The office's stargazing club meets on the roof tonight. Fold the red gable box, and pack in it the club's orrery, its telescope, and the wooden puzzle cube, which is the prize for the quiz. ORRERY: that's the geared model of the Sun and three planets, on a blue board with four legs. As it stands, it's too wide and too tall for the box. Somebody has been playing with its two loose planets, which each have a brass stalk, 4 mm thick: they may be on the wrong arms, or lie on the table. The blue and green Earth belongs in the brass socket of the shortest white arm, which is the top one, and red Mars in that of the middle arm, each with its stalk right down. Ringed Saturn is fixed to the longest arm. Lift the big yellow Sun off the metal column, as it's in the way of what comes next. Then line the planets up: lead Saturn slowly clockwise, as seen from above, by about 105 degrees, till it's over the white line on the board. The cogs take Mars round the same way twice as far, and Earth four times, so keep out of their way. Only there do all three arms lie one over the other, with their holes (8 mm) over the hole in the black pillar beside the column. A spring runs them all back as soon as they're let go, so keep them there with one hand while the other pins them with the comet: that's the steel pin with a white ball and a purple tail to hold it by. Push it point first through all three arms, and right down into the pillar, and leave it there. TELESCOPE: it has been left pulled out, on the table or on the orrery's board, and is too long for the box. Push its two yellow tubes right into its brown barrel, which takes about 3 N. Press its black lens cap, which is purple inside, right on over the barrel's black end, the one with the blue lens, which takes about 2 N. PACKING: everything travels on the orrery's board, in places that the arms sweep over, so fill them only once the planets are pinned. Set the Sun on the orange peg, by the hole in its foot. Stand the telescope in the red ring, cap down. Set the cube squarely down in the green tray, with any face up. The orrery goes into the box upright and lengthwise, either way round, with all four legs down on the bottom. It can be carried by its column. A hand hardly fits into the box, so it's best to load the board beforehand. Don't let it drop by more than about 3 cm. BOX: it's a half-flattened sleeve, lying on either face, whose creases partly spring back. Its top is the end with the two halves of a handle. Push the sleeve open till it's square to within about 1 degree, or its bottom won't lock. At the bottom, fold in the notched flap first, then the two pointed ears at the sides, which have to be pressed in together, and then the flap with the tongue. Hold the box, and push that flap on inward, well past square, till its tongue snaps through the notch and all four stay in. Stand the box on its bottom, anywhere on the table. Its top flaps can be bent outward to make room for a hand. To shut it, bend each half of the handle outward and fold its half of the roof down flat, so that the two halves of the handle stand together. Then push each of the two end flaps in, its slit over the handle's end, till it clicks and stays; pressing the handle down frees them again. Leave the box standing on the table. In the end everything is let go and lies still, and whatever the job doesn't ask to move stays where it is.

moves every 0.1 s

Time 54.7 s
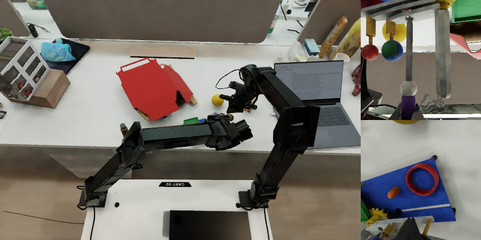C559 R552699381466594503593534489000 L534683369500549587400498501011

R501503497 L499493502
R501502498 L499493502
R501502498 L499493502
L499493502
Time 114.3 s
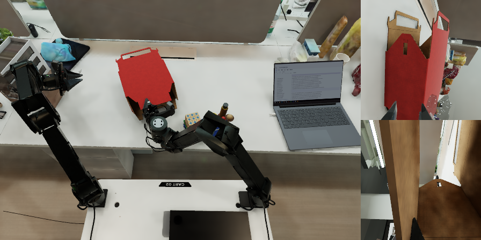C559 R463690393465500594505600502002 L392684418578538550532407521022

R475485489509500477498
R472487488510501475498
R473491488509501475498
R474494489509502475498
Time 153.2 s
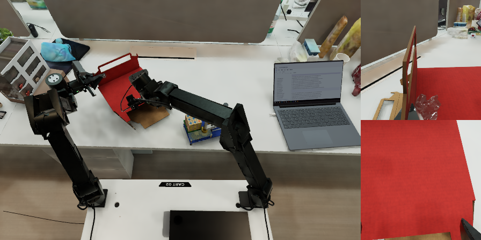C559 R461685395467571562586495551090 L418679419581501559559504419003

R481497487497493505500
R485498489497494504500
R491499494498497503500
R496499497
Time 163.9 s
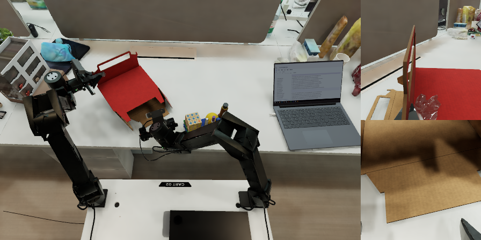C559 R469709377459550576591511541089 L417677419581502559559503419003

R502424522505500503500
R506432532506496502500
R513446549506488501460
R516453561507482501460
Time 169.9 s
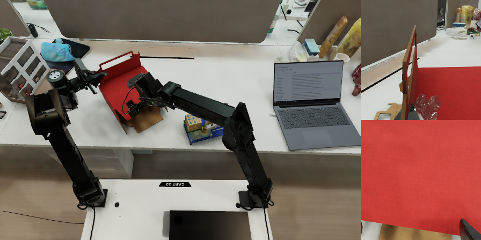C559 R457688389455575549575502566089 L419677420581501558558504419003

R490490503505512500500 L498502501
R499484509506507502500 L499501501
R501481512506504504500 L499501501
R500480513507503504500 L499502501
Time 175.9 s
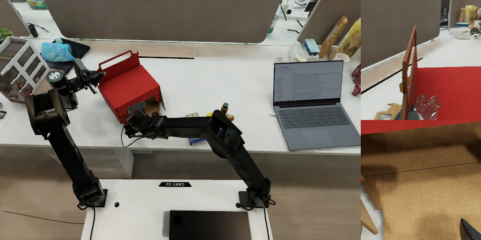C559 R456714379467571562589500546089 L418677421580501560560504420003

R510500518500508500500 L501502499
R510503515500507500500 L502502499
R508504511500505499500 L501501498
R507503511501504499500 L501501498
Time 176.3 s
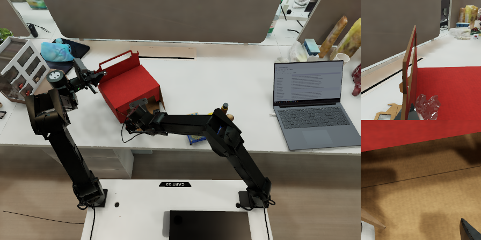C559 R457713383470571563591501542089 L419677421580501560560504420003

R507503511501504499500 L501501498
R506503512501503499500 L501501498
R506503512501503499500 L501501498
R506503511500503499500 L501502498
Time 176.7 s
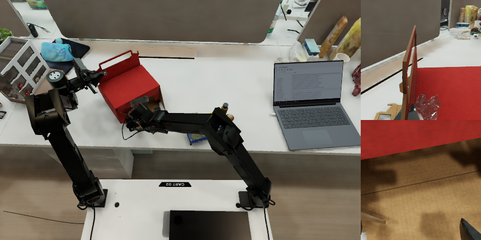C559 R458713386471571564591501541089 L419677421580501560560504420003

R506503510 L501501498
R505503508 L501501498
R504503505 L501501498
R502504502 L501501498
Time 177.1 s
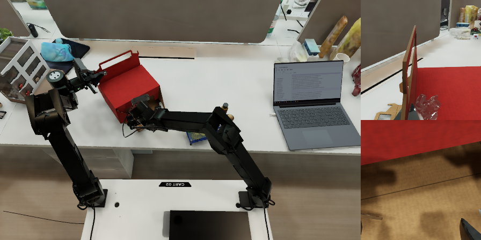C559 R458713388472571564592501539089 L419677421580501560560504420003

R502504502 L501501498
R502503502 L501501498
R502503502 L501501498
R502503501 L501501498
R502502501 L501501498
L501501498
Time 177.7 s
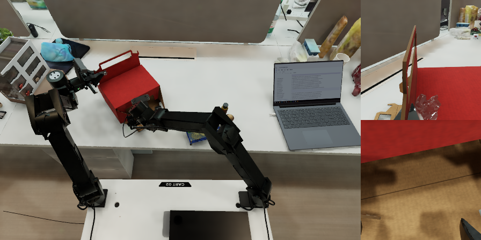C559 R458714388472571564592501539089 L419677421580501560560504420003

L501501498
R505496498501495499500 L501501498
R508491495501489499500 L501501498
R513477497501482501500 L501501498
R515465499501478503500 L501502498
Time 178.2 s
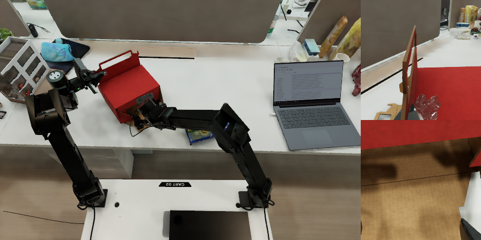C559 R465711389466572561587499549089 L419677421580501560560504420003

R520471505501484502500 L501501498
R524483509501491501500 L501501498
R519494506499494501500 L501501498
R511506505499495501500 L501501498
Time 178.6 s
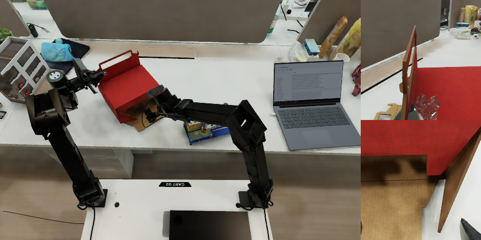C559 R476706394462571559583499556089 L419677421580501560560504420003

R506517505500496502500 L501501498
R500521503500496502500 L501501498
R494521502499496501500 L501501498
R491510499500496502500 L501501498
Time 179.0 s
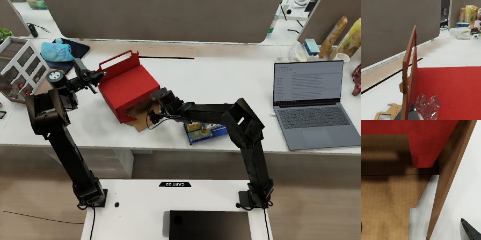C559 R478714396461572558582499557089 L419677421580501560560504420003

R493502497500497502500 L501501498
R487498494500497502500 L501501498
R482500491499496502500 L501501498
R475500487499489501500 L501502498
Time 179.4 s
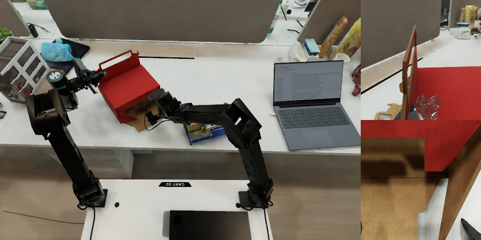C559 R474714395459571558581499559089 L419677421580501560560504420003

R474499486499483501500 L501502498
R481499488499485501500 L501501498
R480499490499488501500 L501501498
R479499491499490501500 L501501498
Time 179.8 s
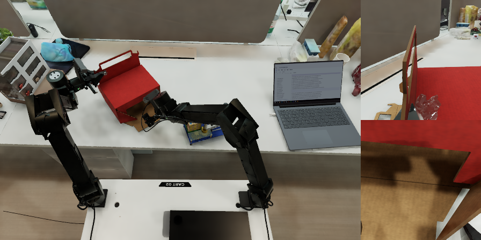C559 R469714394453571553574498568089 L419677421580501560560504420003

R478498490499490501500 L501501498
R481498490499491502500 L501501498
R483498490498493502500 L501501498
R484498492498494502500 L501501498
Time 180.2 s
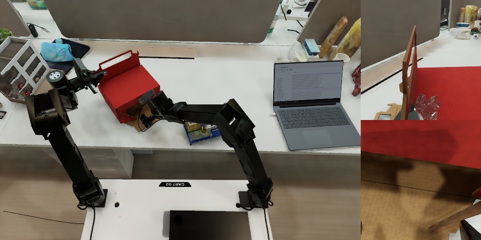C559 R465714393451571551571498571089 L419677421580501560560504420003

R484498492499495502500 L501501498
R483498492499495502500 L501501498
R482498492499495502500 L501502498
R485497492499495502500 L501501498
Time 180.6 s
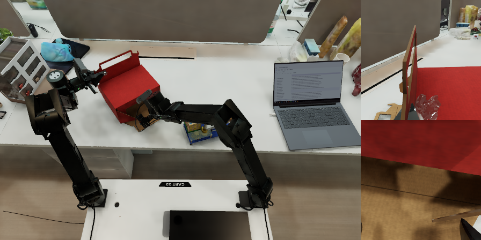C559 R462715393451571550570497572089 L419677421580501560560504420003

R489497492499496502500 L501501498
R491497493499496502500 L501501498
R491497493499496502500 L501501498
R491497493499496502500 L501502498
R491497493499496503500 L501501498
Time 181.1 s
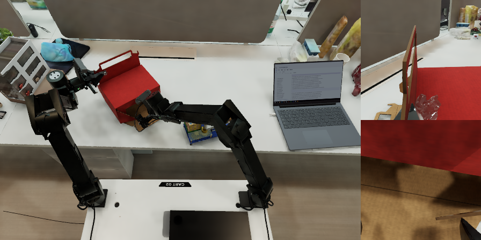C559 R461714392450571549569498572089 L419677421580501560560504420003

R493498494499497502500 L501501498
R496498497 L501501498
R499499499 L501501498
L501501498
L501502498
R495498502500505501500 L501502498
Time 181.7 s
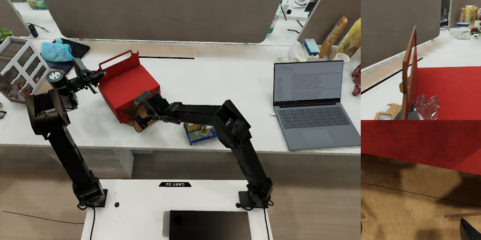C559 R459714391448571548568500573089 L419677421580501560560504420003

R491498503499511501500 L501501498
R489499508499515501500 L501501498
R489501512499515501500 L501502498
R492503506500509502500 L506494492504501503498
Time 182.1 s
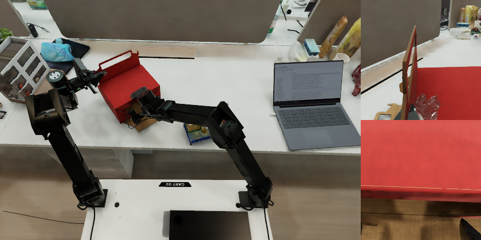C559 R456712396456569557579500561089 L419677421580501561560505420003

R496505500502505503500 L511487485510500507498
R499505496506502505500 L517480476515501510498
R501505495510501507500 L522476472518502512498
R502502495512501508500 L524478470519502513498
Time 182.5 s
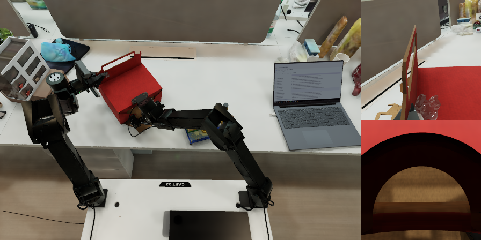C559 R455716393452562562580501560089 L424670413579501562560524424003

R504494501515502510500 L524481469519502513498
R505492503516502511500 L524485468518501512498
R504492502516502511500 L524488468518501512498
R504493502515503510500 L524493468517501512498
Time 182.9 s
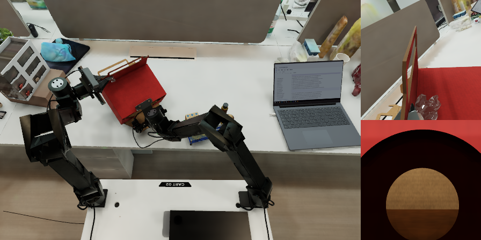C559 R456717392445545570579501561089 L433664401579499562554550432003

R504495502515503510500 L524496467516501512498
R504497502514503509500 L524500467516501512498
R504498502512502508500 L523503468515500512498
R511494492509502506500 L517505475511500509498
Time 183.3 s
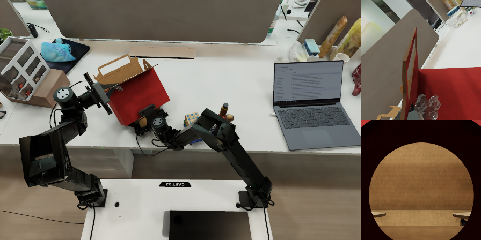C559 R457717390442529576580501561089 L443662388580498561544571445003

R518491482506502505500 L512507483507500506498
R525486472504502503500 L507507490504499504498
R529482467502502502500 L505508492502498503498
R528483468501503501460 L502507496
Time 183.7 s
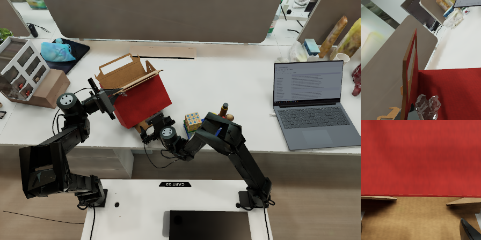C559 R466713378440524576579501561082 L447662383581497559539578451003

R526487471501503500460 L499507500498498501498
R519492482500503500460 L489505514492498496498
R512496492500503500460 L481503526486498492498
R503501500496503498460 L472505538479498488498
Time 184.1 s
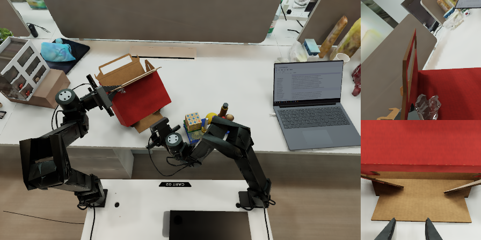C559 R470710371441524577579500561018 L443662389581498558542572445003

R496504503493503495473 L467509544475498486498
R490507503488503491491 L465515547473498483498
R487511502485502488500 L464519548472499482498
R486514499481502485500 L466525546472499482498
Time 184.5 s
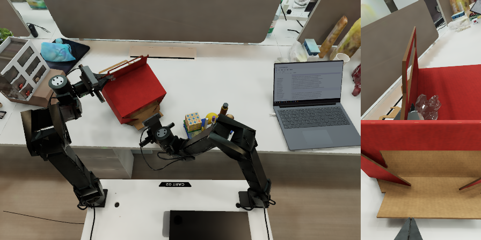C559 R463710372444540572579502561000 L430667408580500560555541427004

R486516497479502483500 L468529543472500482498
R488516495479502483500 L474529535476501484498
R490517495480502484500 L479527528479502486498
R500519495487502488500 L490513514489503492498
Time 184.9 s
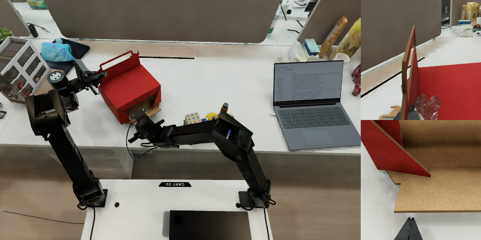C559 R456712371452564561580502560000 L419677421580501560560508420004

R507515496494502493500 L497504504496501497498
R507509499498502496500 L498503501497499499498
R505504501499502498500 L498504501
R505504501 L498504501
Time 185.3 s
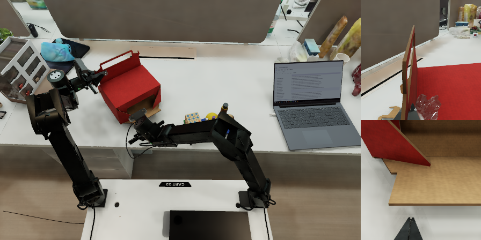C559 R456714370455567558580502560000 L419677421580501559559507420004

R505504501 L498504501
R504503501 L498504501
R504502501 L498504501
R503502501 L498504501
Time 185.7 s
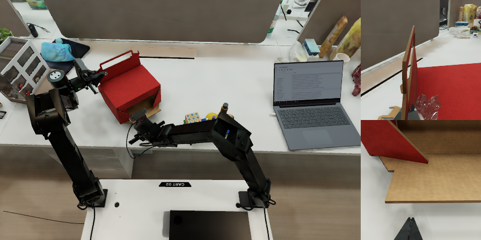C559 R457715370456568559581501559000 L419677421580501559559507420004

R502501501 L498504501
L498504501
L498504501
L498504501
L498504501
L497504499
L496504497
L496504494
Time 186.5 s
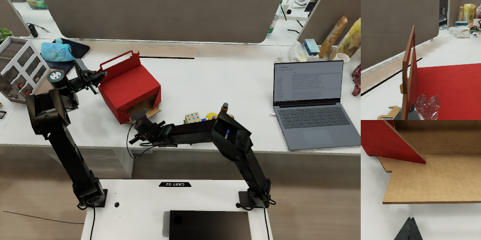C559 R457715371457568559581501559000 L420677421581501559559507420004

L495504493
L494504495498499498498
L496504497
L498504499
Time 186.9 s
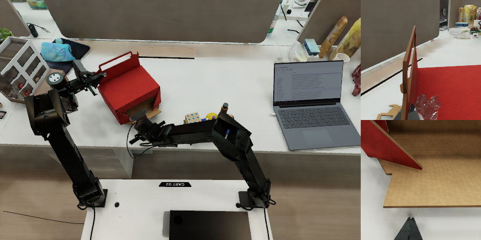C559 R457715371457568559581501559000 L419677419580500560560507420003

L498504499
L498504499
L498504499
L498504499
L498504499497500499498
R494497506 L498504499497500499498
R489494511500499499500 L498505499497500499498
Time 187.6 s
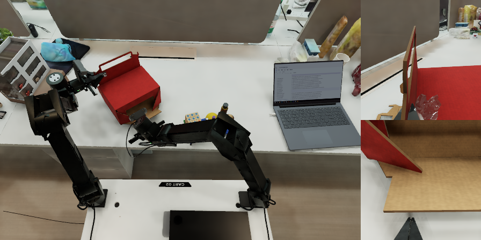C559 R456715372457568559581501558000 L419677419580500560560507420003

R488488514 L498505499
R489486513 L497505498
R488482514 L498505498
R485476516502499504500 L498504498
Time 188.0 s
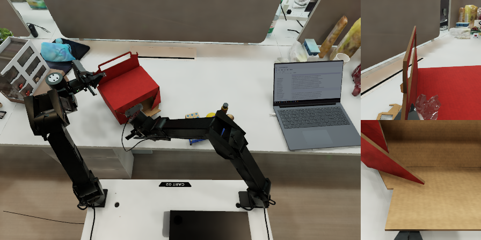C559 R453712375459571557581499559000 L418677419580501560560507420003

R482473520503500505500 L499505498
R483478520503500504500 L499505498
R486485518 L500504498
R486488519 L500504497
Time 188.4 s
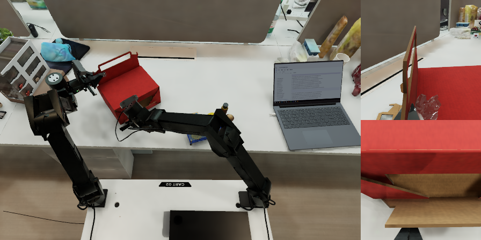C559 R448707382458569559581500558000 L418677419580501560560507420003

R485488519 L500505497
R485490517 L500505497
R487492515 L500504497
R488492515 L501504497
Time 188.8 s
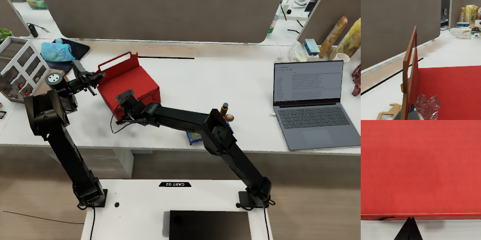C559 R444705388458570558581500558000 L418677419579501561561507421003

R488493515 L501504497
R487492515502499503500 L501505497
R488492513502498503500 L501505496498502499498
R490492511501499503500 L501504496498502499498
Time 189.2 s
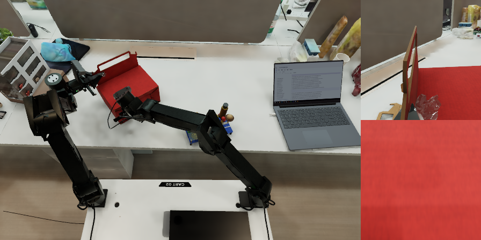C559 R441706391459571558581499559000 L417677419579500562562507422003

R492491507502499503500 L502504496498502500498
R494491505502499504500 L502504496498502500498
R496491502502499504500 L502505496497503499498
R498491499502499504500 L502505496498503499498
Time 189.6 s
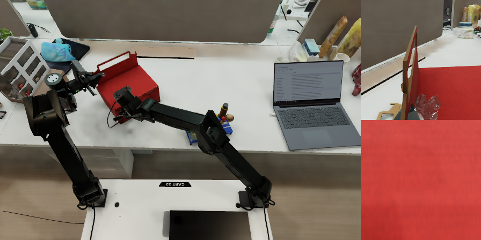C559 R441706392459570558581499559000 L417677419578501562562507422003

R507492487502499503500 L502504496498503499498
R515492477501499503500 L502504496498503499498
R518488475502500503500 L502504496498502499498
R519485474502500504500 L502504496498502500498
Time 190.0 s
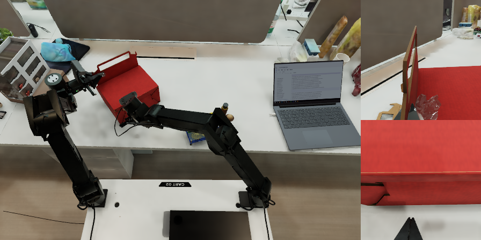C559 R449706384459571558581499559000 L417677419578500562562507422003

R510487485502500504500 L502504496497502500498
R511486490502500503500 L502505496497503499498
R516487490 L502505496498503499498
R517486489 L502504496498503499498
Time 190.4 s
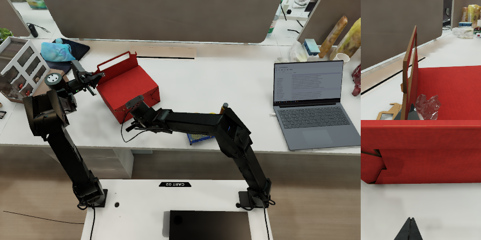C559 R456704378459570558581499559000 L417677419579501562562507422003

R512487491501500503500 L502504496498502499498
R508490494 L502504496498502499498
R506491495 L502504496498502499498
R505491495 L502504497498502499498
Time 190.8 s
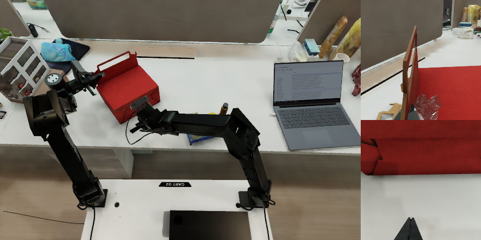C559 R461702376458570558581499559000 L417677419578501562562507422003

R504491495 L502504497498503499498
R503492496 L502504497498503499498
R503492496 L502504497498502500498
R503492496 L502504497498502500498
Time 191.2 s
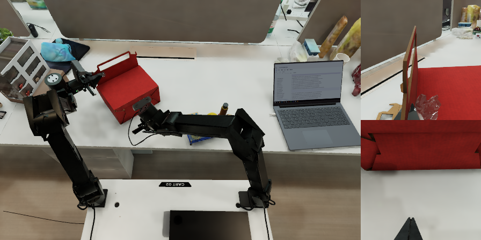C559 R463701375458570558581499559000 L417677419579501562561507421003

R503492496 L502505497498502499498
R500493497 L502504497498502499498
R498494499 L502504497498502499498
R497494499 L502505497498502499498
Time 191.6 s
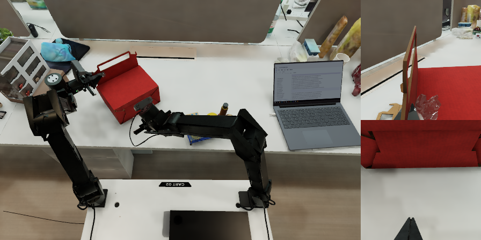C559 R464701374458570558581500559000 L417677419579500562561507421003

R498494499 L502504497498502500498
R497495499 L502504497498502500498
R497495500 L502505497497502499498
R498496500 L502505497498502499498
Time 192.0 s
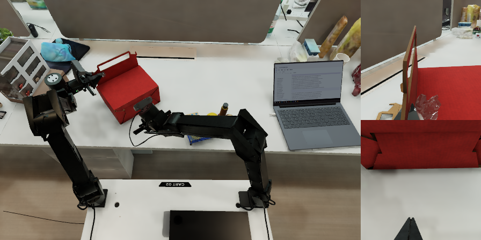C559 R464700374458569559581500559000 L417677419579501562561507421003

R499496500 L502504497498502499498
R499498500 L502504497498502499498
L502504497498502499498
L502504497498502499498
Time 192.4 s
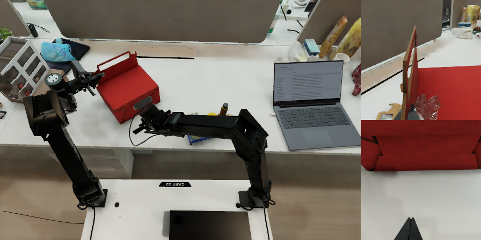C559 R464699374457568559581500559000 L417677419579501562561507421003

L502504497498502499498
R509494498 L502504497498502500498
R519487497 L502505497498502500498
R537475495499501499500 L502505497497502499498
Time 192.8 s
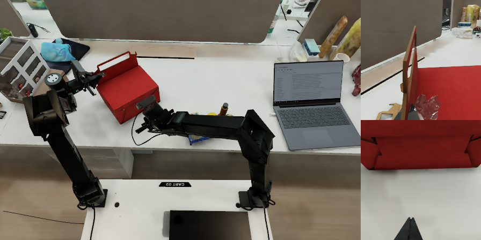C559 R469695373456568559581502558000 L417677419579501562561507421003

R550469492498503497500 L502505497498502499498
R558470488495506496526 L505499494500501501498
R562476486493509495526 L509494492503501503498
R566486484490511494518 L520479484512501510498
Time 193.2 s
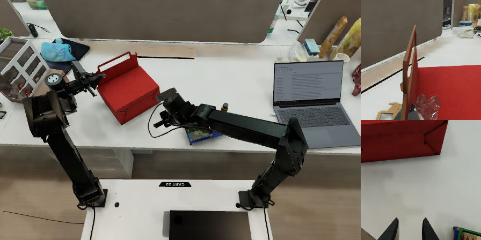C559 R490681369463572559586502551024 L419677417578502562562508422003

R569491484490512493500 L529463478521500516498
R571498483489512493500 L534458474528499520498
R571501482489512493500 L532464475528497520498
R566510483490512494500 L529473477527496519498
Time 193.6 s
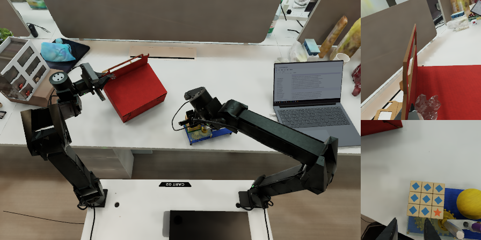C559 R516678364477580556593502536026 L433665406580502560553543427003

R561516484491511494500 L528479477526495518498
R536514489493506496500 L528486476527495518498
R513507495496502498500 L530491476528495519498
R502505498 L530498477528494519498
